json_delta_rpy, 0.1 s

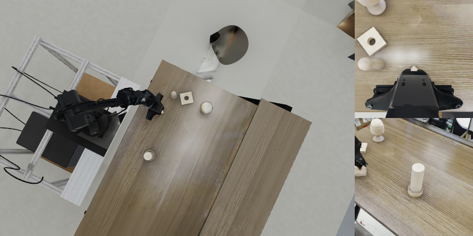R 189 137 40, 39 0 -92, -3 -100 -1, 10. Camera 316 24 1374, -4 8 -100, 91 42 0

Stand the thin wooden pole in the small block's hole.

{"arm": {"rotation": {"roll": 0.1, "pitch": 0.0, "yaw": 0.1}, "grip": 0.49}}
